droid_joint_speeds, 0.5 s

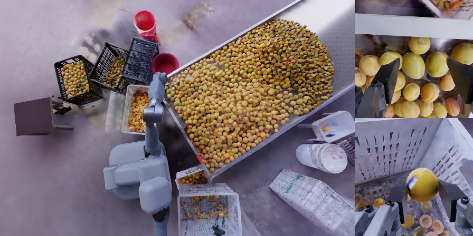R joints -129 12 110 102 39 -20 -69, 433 -404 178, 51 50 -70, 83 -48 27, 36. L joints 77 52 41 -85 61 -30 -47, 144 713 87, 0 0 -100, -41 91 0, 58. Camera 197 291 1417, 3 11 -99, 98 -18 1

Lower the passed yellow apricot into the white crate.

[-0.07, -0.02, -0.08, 0.02, -0.05, 0.02, 0.08, 0.69, 0.02, -0.04, -0.01, -0.03, -0.04, 0.03, 0.07, 0.52]
